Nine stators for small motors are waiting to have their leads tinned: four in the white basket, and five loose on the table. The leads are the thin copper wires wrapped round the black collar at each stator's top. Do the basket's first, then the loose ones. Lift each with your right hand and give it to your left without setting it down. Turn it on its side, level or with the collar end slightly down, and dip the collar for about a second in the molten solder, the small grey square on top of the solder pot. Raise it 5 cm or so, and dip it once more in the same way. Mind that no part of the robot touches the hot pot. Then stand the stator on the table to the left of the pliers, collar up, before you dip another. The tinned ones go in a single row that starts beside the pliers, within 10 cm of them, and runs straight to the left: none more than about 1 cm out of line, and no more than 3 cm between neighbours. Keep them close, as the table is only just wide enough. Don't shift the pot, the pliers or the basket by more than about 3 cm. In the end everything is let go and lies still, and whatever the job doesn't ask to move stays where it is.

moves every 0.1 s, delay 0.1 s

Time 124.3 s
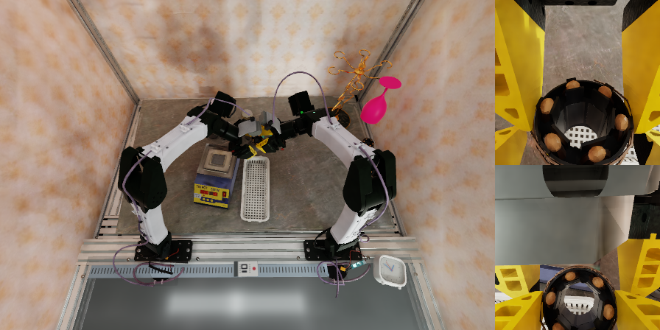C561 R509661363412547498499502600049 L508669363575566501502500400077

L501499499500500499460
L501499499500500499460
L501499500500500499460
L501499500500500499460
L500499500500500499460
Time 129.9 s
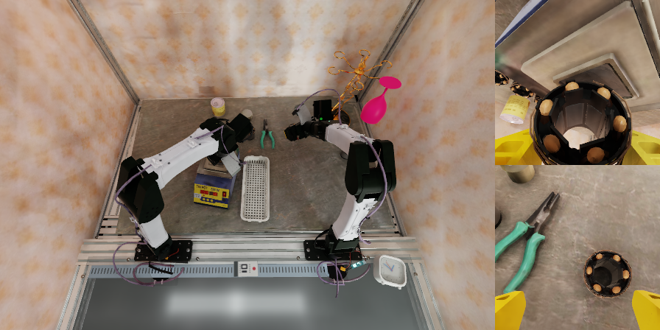C561 R552691400463572558586502552077 L473675360476588542426512434049

R508512508500504498500 L483479504509500509490
R506506506500503498500 L485485503507499508490
R503500504 L488493503504499508490
R500497503 L491498503502499507490
L494500501501499505490
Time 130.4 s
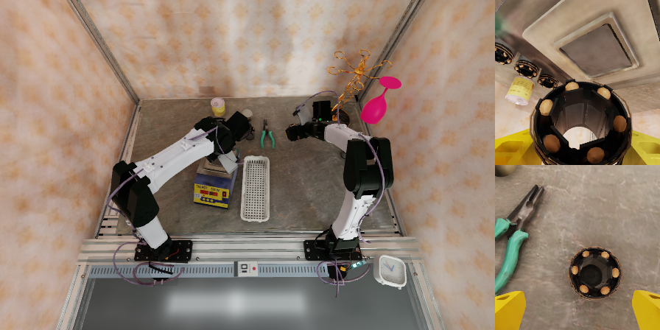C561 R554694402467573560588500548077 L470669362474583549425515435049

L495501500500499504490
L497502499
L499503499
L500503499
L501503500
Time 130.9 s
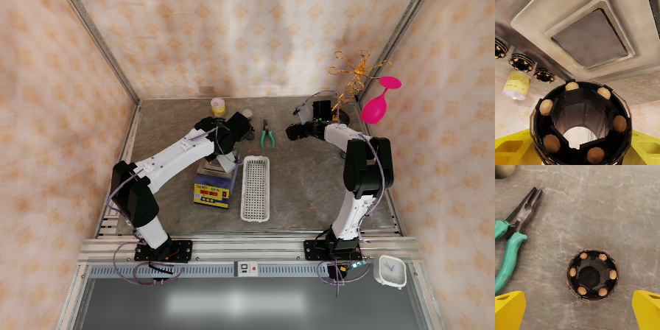C561 R554694403468573560588500548077 L469668362470581550425512435049

L501503500
L501503501
L501503501
L501503501
L501503501
L501503501
L501502501
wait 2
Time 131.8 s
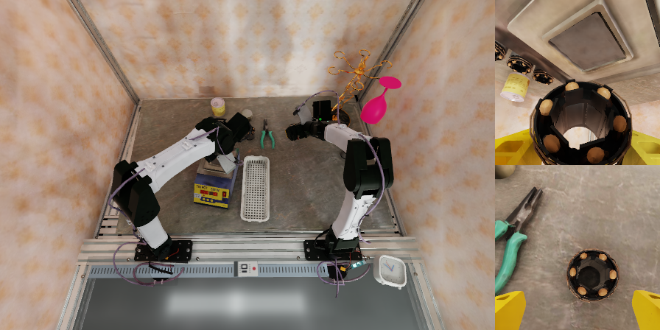C561 R554694403468573560588500548077 L469669362470581549425511435049

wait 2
L502511499498498500490
L503524498496496502490
L503531499494495503490
L503533499494495504490
R500501499 L501522498496497502490
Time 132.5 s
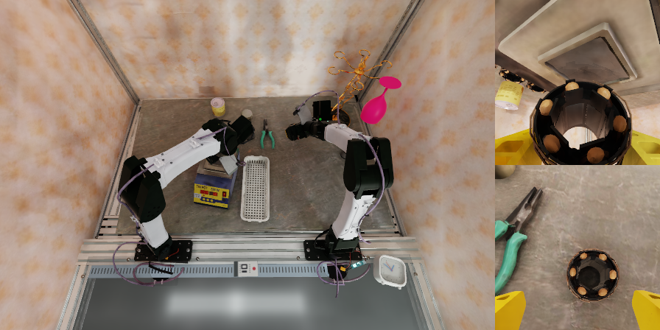C561 R554694403468573560588500548077 L469676362466582545427507432049

L500511497498498501490
R501505504 L500504497
R500508510499499500500 L500503497
R500512515 L500503497
R500515516498499500500 L500502497
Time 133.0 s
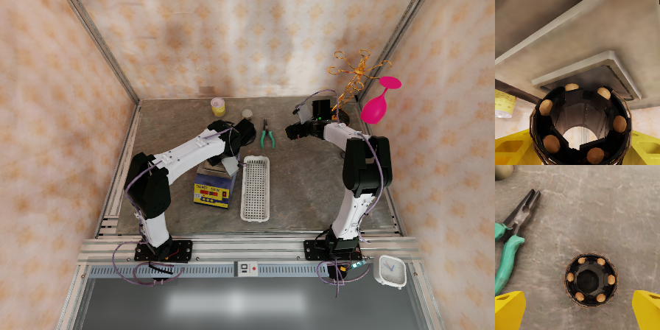C561 R554695405468573560588500548077 L469679362463582543428504431049

R501516511 L500502497
R501515508497499499500 L500502497
R501515504497499499500 L500502497
R501515502497499499500 L500501497499501500490
R501512499 L500486497501504498490
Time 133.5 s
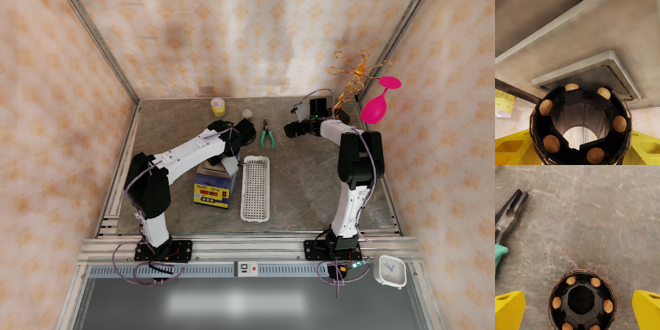C561 R554700410468574558588501548077 L469679362463582543428504430049

R501509498 L500472496504507496490
R501505499 L500471496504506496490
R502504499 L500457497507508493490
R501504499 L499447498510508492490
R502504498 L499449499510508492490
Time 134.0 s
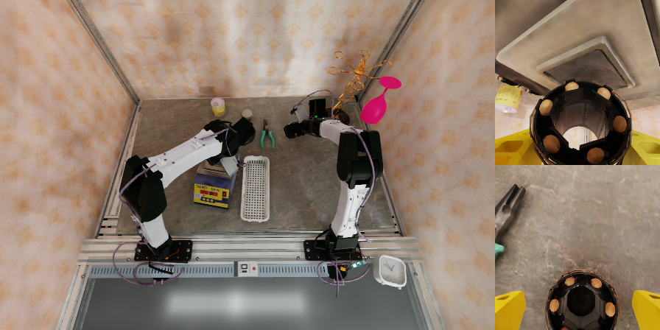C561 R554701410468575558588501548077 L470674361467582546426508433049

R501504498 L499455500509507493490
R501502499 L500464501507505494490
L501487502503501497490
L502504503500498499490
L502519504497496502490
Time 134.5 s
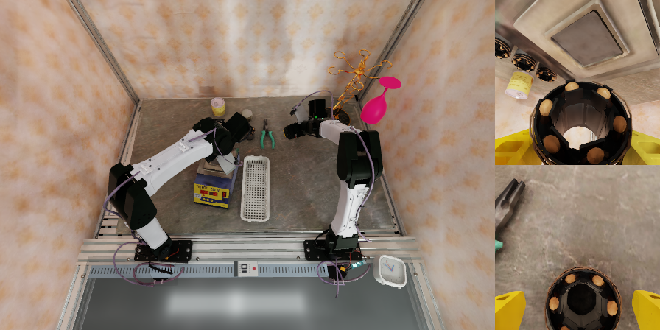C561 R554702410468576557588501548077 L469667360472581551424513436049

L502533504494494504490
L501528503495495503490
L500522502496496502490
L499515502498496501490
R500500500500500500460 L500510503499497501490
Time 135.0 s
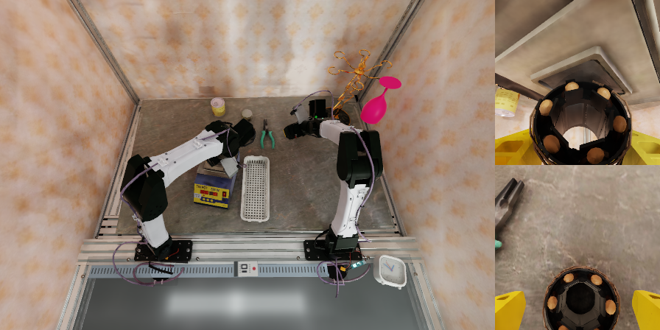C561 R554702410468576557588501548077 L469677361465583544427505432049

R500500500500500501460 L500508503
R500500500500500500460 L500503502
R498500499500499500460 L500503502
R498500499500499500460 L500502502
R499500499500499500460 L500502502
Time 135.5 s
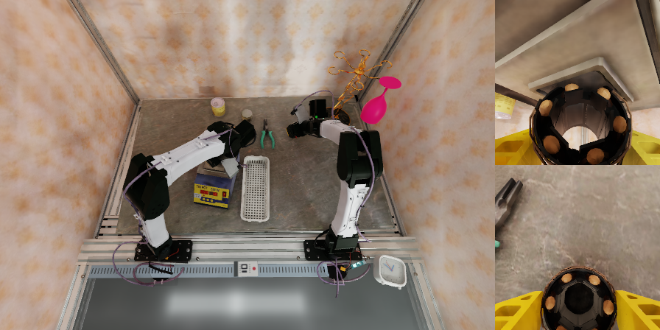C561 R555702410468576557588501548050 L469679361464583543428504431049

R499496499501500501490 L500501502
R499492499 L500501502
R499485498503500501490 L504491502501503495490
R499478498504501502490 L510481501502505491490
R501468494506501502490 L508473506503504483490
R503459490508502502490 L505464512505502476490
R505450484509501503490 L503464518506499470490
R506441484511501503490 L499465525506496468490
R501434485513498505490 L499472526505495467490
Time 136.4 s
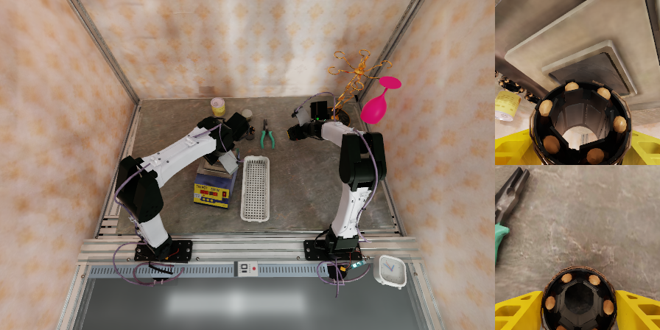C561 R555701405468577555588502548050 L469676362477589540431514429049

R495432484514495507490 L503477526505496467490
R485439481513490508490 L506476526506496466490
R478448479512486508490 L506474525506496466490
R475456479510485508490 L506472526507495466490
R474461479510484507490 L506471527508495465490
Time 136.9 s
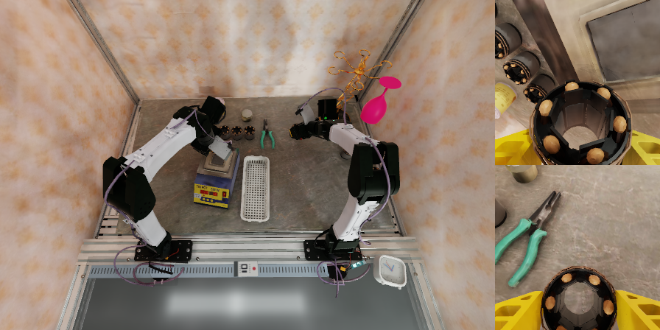C561 R553688397459572557584505554050 L464675370499594535448529420049

R473461480510484506490 L507470528509494464490
R472460480510483506490 L507468529510494464490
R470459480511482506490 L507466531510494464490
R469459479511482507490 L508464532511494464490
R469460478511482507490 L507466534512494464490
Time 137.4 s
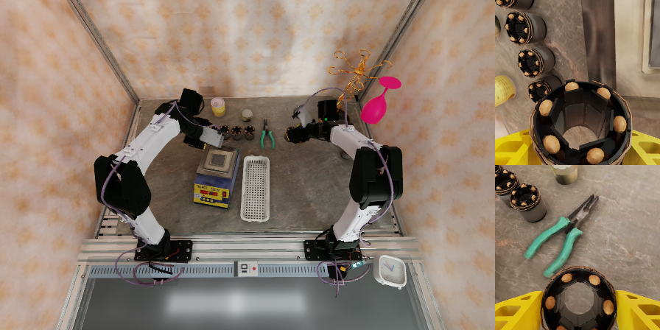C561 R547685391447569549574509567050 L460676377523591534472540413049

R469461477510482507490 L507469534511495464490
R469462476510482507490 L506471535511495464490
R470462475509482508490 L505471537511495464490
R470461475509482508490 L505475539511496464490
R470460475509482508490 L504478539511496465490
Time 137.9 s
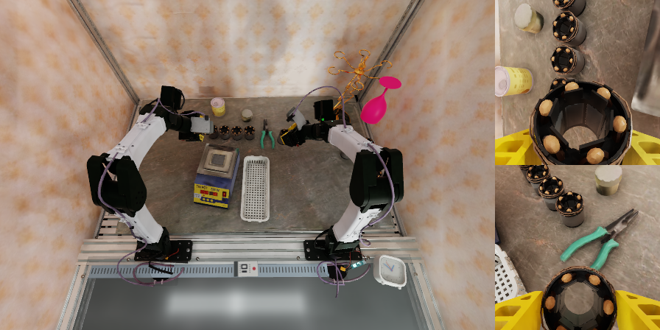C561 R538681384435565540560512579050 L456674386545579541501546411049

R470459475510482508490 L502479540512497465490
R470458476510482508490 L501476540513497465490
R470456477511482509490 L498477540513496466490
R471454478511482509490 L496478538512496468490
R470452478511481510490 L495481536511496468490
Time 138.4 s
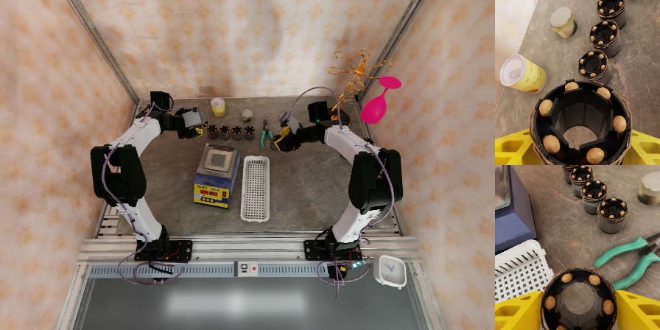C561 R530680377427562527545515588050 L452679397560563549529539413049

R470451478511481510490 L494483535510496469490
R471453477511482510490 L494481535511496468490
R471456476509482510490 L493478536512496468490
R472458477509482510490 L494476534515497469490
R472457478509482510490 L494475531518498471490
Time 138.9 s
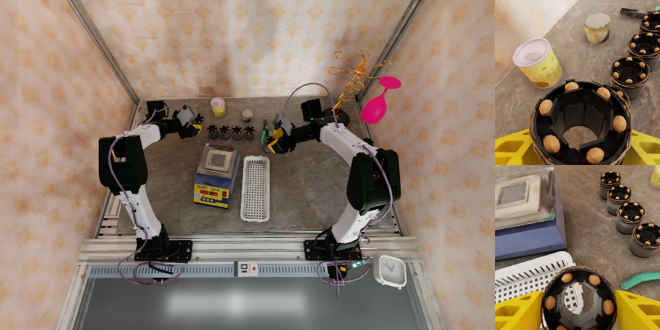C561 R522675371420558515527514595050 L447688408568546557554521419049

R474461480509484510490 L498484518513501478490
R477466481508485509490 L500492506508503485490
R479470483506487508490 L502496498504505491490
R484472487506490507490 L502490498506506494490
R484474489505490507490 L502493498507506495490
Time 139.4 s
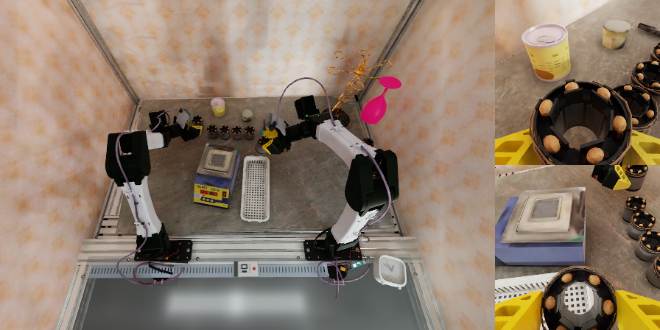C561 R515669366416554506513508599050 L445697412570536561564504423049

R484477488504491507490 L502497497506506496490
R484477489504491507490 L502500496506506496490
R485479489504491507490 L502498497507506496490
R487480491503492507490 L502493499508506496490
R488480492503493507490 L501489501509506496490
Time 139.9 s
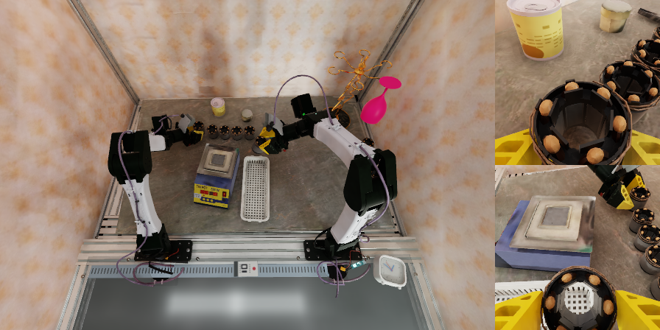C561 R513667365415553503507506600050 L446705410571540558565497424049

R489481492503494507490 L501486502510506496490
R489480492503494507490 L501485502510506496490
R489480492503494507490 L501485501510506496490
R489480493503494507490 L501486501510506496490
R490480493503495506490 L501486501510506496490
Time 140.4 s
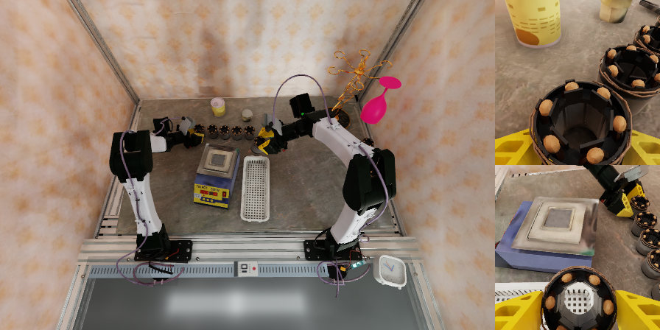C561 R512666365415553501504504600050 L446709409571542557565495424049

R490481493502495506490 L501484502511506496490
R491481493502495506490 L501483502511506496490
R491481494502496506490 L501483502511506497490
R493484494502496506490 L501483502510506497490
R496488495501498504490 L501484502510506497490
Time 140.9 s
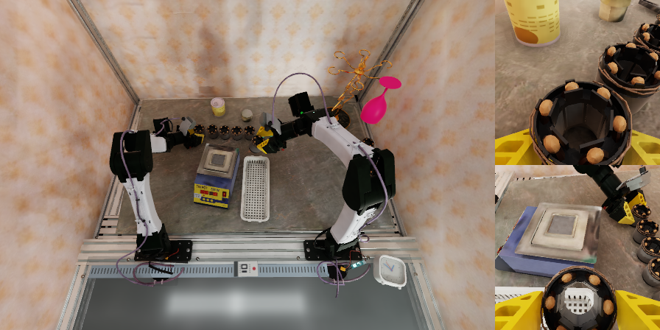C561 R510664364414550499501504600050 L446709409571541557564494424049

R498491497501499503490 L501483502510506497490
R499493499 L501484503510505497490
R500494500 L502484503510505497490
R500494500 L503485503509504498490
R500495500 L503489502507503499490
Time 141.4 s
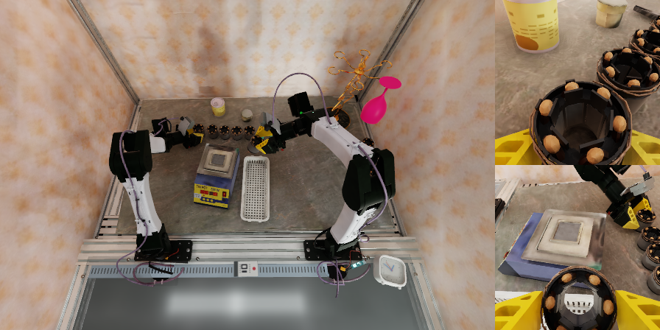C561 R509663363412548497499504600050 L446707409574537557562496422049

R500495501 L502494501504502500490
R500495501 L501497501
R500495501
R500496501
R500497501
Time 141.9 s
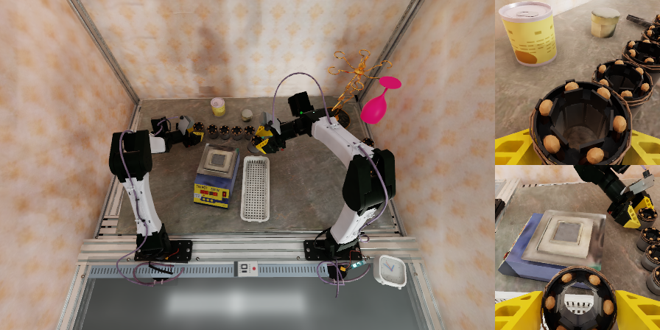C561 R509662363412548498499504600050 L446705409576533556560499420049

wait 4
L499504500498499500490
L500509499
L500513498496499500490
L500517498495499500490
L500515498496499500490
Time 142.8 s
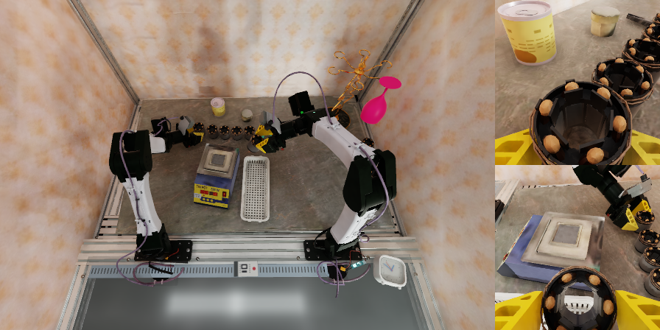C561 R509662363412547498500503600050 L446706409576534556560499420049

L500512498497499500490
L499507499498499500518
L499506500498499500518
L500506499498499500516
L500507498497499500500
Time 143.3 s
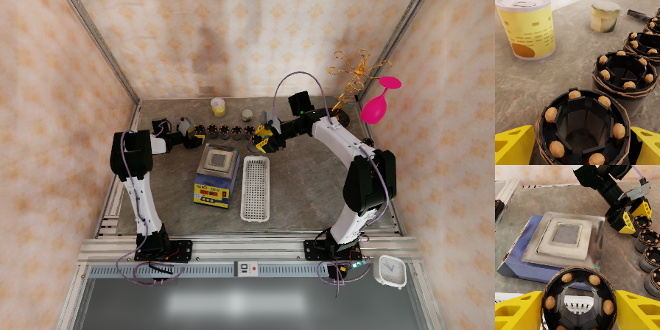C561 R509662363412547498500503600050 L446707409576534556560498420065

L500508498496499500500
L500508498497499500500
L494503494497498500500
L488498489497496500500
L481487482497495500500
L476472479498493500500
L478459485501494500500
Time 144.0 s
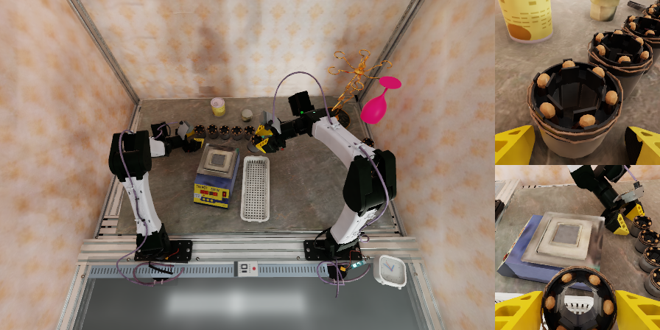C561 R509662363412547498500503600050 L444710405574536556562494422065

L492451485502498502512
L506454481500502504512
L515459474497505505506
L512471478497505504500
L519475476496507505500
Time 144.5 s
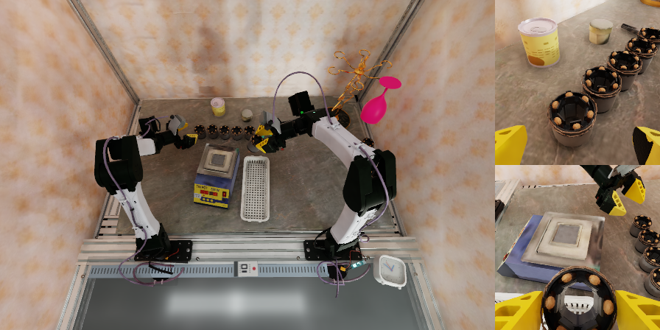C561 R509662363412547498500503600050 L441693401573535559563500422077

L524477474494509506500
L529469472495511507500
L522468479498509507500
L521466479499508508500
L523469475497509509500
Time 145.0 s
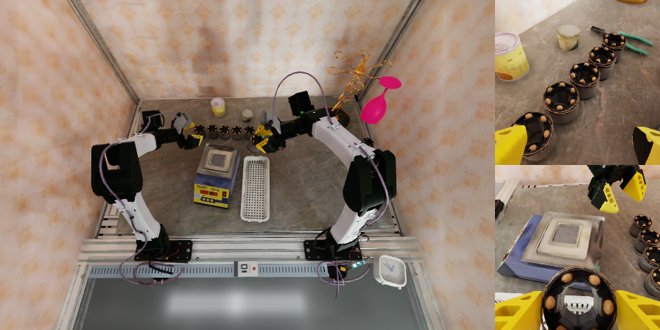C561 R509662363412547498500503600050 L449685393577541549553500415077

L528470469495510510500
L522473475496508508500
L522474474498508508500
L524475473498508508500
L529472471499509510500
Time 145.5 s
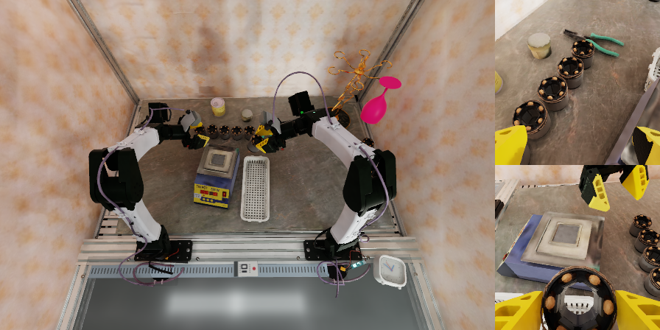C561 R509662363412548498500503600050 L459679386579549538543501410077

L524473477501508508500
L522475475501507508500
L523479472499507509500
L528480468498508510500
L522480474500507508500
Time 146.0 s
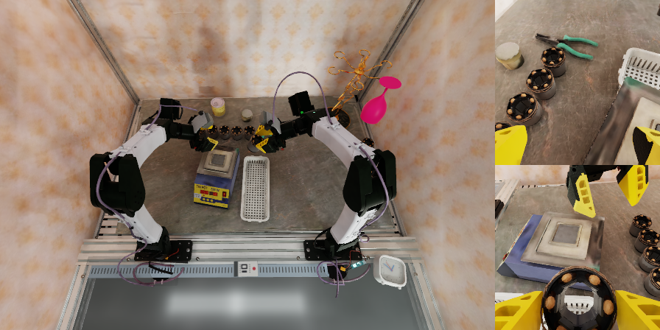C561 R509662363412548498500503600050 L470674378578556528532502405077

L520481473500506509500
L521484470498506510500
L524484469498507511500
L533482470499509508500
L534481475500509505500
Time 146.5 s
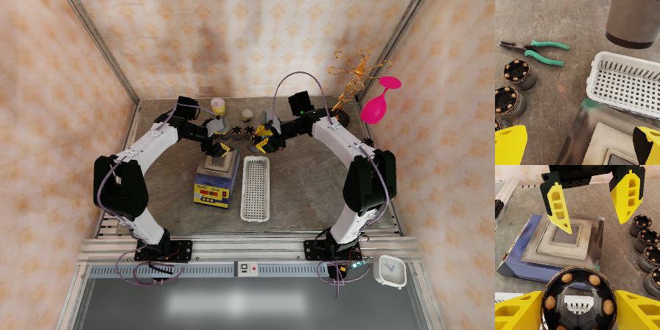C561 R509662363412548498500503600050 L483672369575563517520502402077

L533481481501508503500
L535488486499507502500
L537498491496507501500
L531506494494504502500
L528511496492504503500
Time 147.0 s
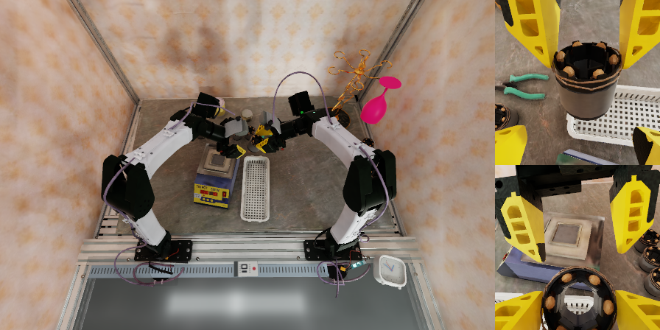C561 R509662363412548498500503600050 L499667364577563508505506400077

L528509497493503502500
L520503499495502502500
L510501496496501502500
L502498497497499502500
L500497497497499501500
